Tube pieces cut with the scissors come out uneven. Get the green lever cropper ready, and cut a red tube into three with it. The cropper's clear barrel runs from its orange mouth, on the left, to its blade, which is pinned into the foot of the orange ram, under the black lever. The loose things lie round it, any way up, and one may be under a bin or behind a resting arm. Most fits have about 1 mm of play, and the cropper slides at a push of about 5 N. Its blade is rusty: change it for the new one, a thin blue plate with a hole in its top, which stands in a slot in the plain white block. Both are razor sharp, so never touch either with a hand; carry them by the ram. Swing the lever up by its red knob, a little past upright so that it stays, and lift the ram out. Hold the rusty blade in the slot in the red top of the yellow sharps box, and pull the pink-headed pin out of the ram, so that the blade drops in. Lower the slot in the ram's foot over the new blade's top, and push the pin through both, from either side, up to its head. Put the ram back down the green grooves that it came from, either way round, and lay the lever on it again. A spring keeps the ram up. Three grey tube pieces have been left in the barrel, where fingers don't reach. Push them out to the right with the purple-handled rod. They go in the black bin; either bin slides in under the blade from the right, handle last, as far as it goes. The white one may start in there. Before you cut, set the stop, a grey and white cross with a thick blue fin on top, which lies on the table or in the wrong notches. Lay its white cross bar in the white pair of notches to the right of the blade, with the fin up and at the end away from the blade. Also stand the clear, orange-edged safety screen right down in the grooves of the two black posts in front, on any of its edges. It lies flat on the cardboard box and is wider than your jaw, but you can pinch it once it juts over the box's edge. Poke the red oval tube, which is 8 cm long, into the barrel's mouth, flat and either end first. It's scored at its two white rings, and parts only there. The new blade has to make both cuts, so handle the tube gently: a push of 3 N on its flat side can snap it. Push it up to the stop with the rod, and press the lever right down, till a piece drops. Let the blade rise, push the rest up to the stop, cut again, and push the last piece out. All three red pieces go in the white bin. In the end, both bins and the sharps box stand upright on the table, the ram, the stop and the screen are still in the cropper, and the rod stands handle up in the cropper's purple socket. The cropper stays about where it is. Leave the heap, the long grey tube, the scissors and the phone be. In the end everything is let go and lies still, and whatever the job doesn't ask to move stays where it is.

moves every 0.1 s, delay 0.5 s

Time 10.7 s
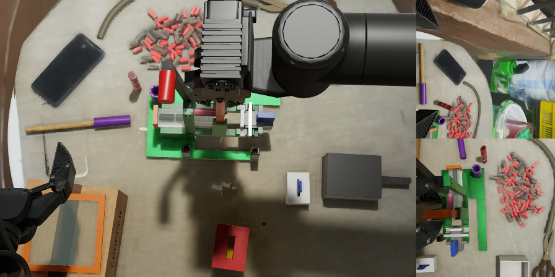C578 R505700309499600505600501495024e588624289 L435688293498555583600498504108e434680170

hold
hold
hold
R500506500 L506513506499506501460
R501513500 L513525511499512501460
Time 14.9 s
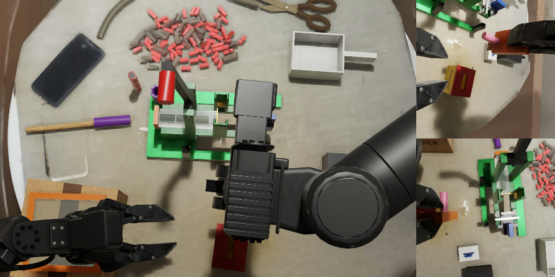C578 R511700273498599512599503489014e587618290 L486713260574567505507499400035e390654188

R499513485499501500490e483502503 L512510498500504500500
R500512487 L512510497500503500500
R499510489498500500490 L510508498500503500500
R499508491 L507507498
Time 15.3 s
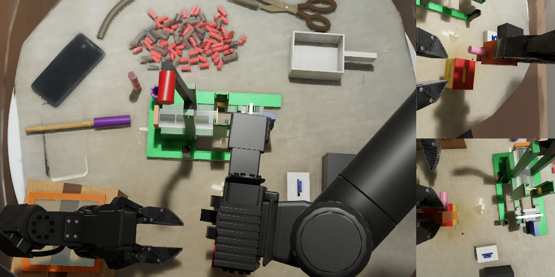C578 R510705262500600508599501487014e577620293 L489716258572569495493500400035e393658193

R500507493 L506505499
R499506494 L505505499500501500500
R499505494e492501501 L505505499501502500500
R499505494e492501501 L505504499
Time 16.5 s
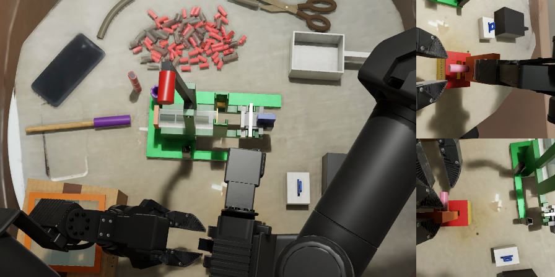C578 R509714254501600506599500485014e567625293 L496723256571570490486500401035e398664197

R498502499
R497505499
R498508500
R500509500
R501508500
R500504500
R500504500
R500506500
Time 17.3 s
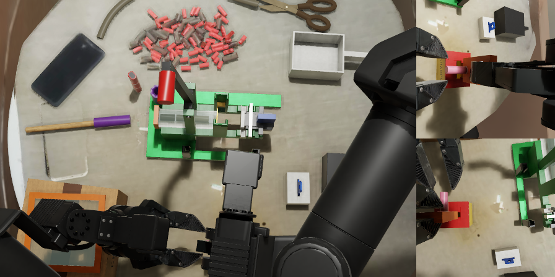C578 R509715254500600506599501486014e567626293 L496723256571570490486500401035e398664197

R500507499
R500506499
R500504500
hold
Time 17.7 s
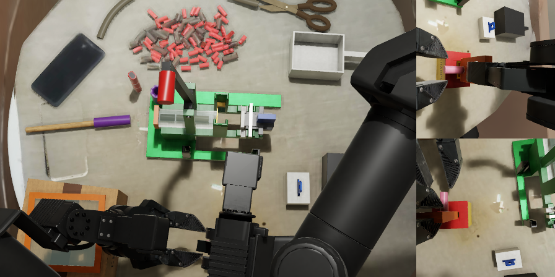C578 R509717254500600506599500485014e566627293 L496723256571570490486500401035e398664197

hold
hold
L506506499500501499493
L513512498500501499493
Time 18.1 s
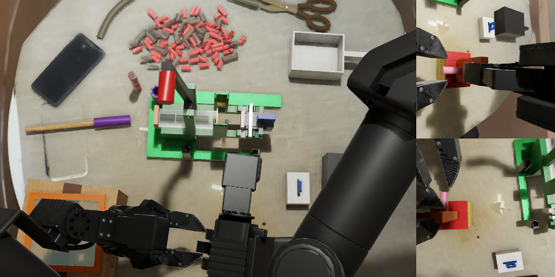C578 R509720254500600506599500485014e566628293 L496723256571570490486500401035e398664197

L516515496500500500495
L515515496
L509509497
L505505498
L504505499
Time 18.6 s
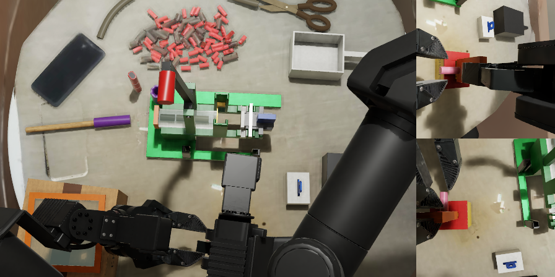C578 R509720254500600506599500486014e566629293 L498725256571569489485500401032e399665197

L502504499499500500472
L500502499499500500472
L500500500500500500481
L500500500500500500489
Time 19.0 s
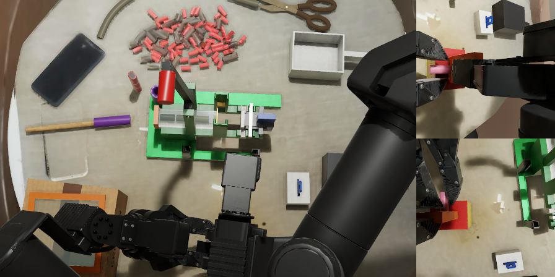C578 R509720254500600506599500486014e566629293 L503729255571570489485501401029e402668197

L500500500500500500489
L500500500500500500489
L497500500
L494500501
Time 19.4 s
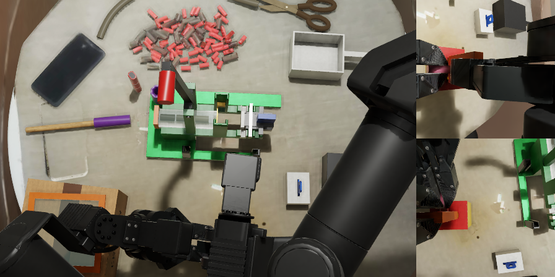C578 R509720254500600506599500486014e566629293 L504730254571570489485500401012e403669198

L490500501
L489500502
L491501501
L495501500
L495500500
L493500500
L492501500
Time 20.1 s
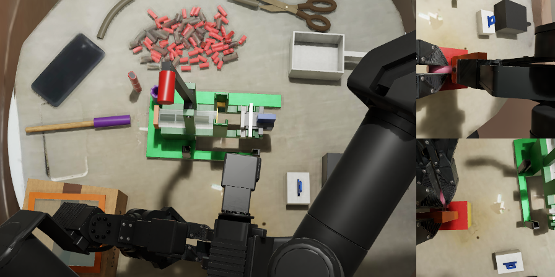C578 R508720254500600506599501486014e566629293 L501730255571570489485500401013e402668197

L492501500
L494501500
L497501500
L499501499
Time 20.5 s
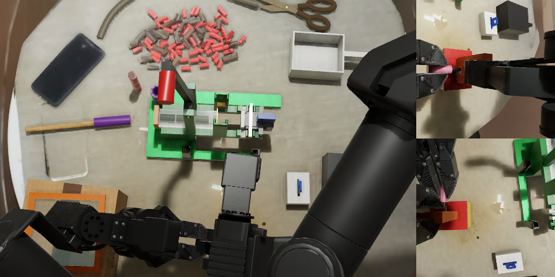C578 R508720254500600506599501486014e566629293 L499730255571570489485501401013e401667197

hold
hold
hold
hold
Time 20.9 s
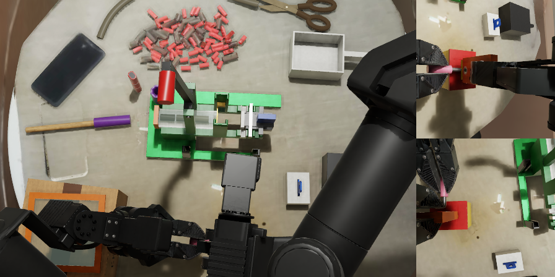C578 R509720254500600506599501486014e567628293 L497730256571570489485501401013e400666197

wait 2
R511495509501496499490 L508495509498500499490
R522490518503492499490 L517491519495501499490
R524488522504493499490 L520488524496501499490
R525493523504493499490 L523494525498500499490
R526498525504492500490 L526501525499499499490
R529501526504492500490 L528503524498498499490
R520500518503495499490e528487492 L519502516
R521499518e533490488 L519505516502497500490
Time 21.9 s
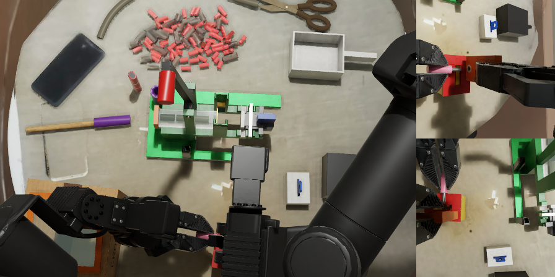C578 R514718258501600507600499493014e573622293 L501728259571568485484495401013e404669202

R524499520499500500490 L524509519503495501490
R526498525499501500490 L527509518503495501490
R519497521 L520506514503496501490
R513503515499502501490e520497488 L514509509502497500490
